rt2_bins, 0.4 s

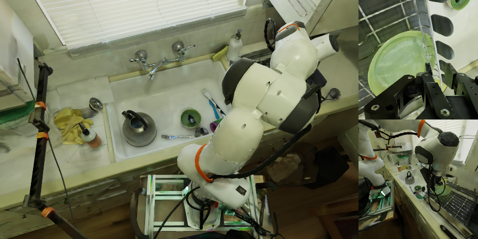R 504 -279 189, 25 42 -87, -2 90 43, 27. Camera -174 107 1075, 45 0 -89, 0 -100 0

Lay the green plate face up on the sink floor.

0 135 94 118 128 133 104 177
